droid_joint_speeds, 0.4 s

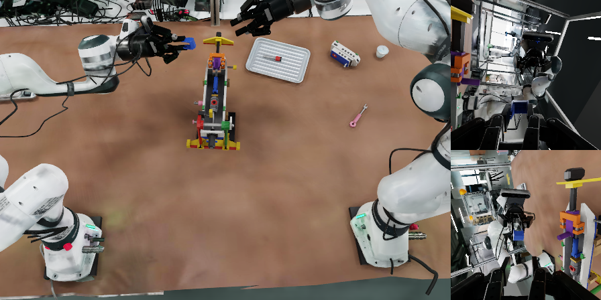R joints 3 14 24 -102 69 115 -5, 522 -51 428, -16 91 -39, -14 -41 -90, 36. L joints 48 77 -81 -114 -44 131 24, 519 119 371, -21 -93 29, 25 23 94, 29. Camera -271 20 1221, 43 -2 -90, -4 -100 0

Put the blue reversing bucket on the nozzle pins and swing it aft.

[0.00, 0.00, 0.00, 0.00, 0.00, 0.00, 0.00, 0.59, -0.25, 0.12, -0.04, 0.11, -0.24, 0.16, 0.37, 1.00]
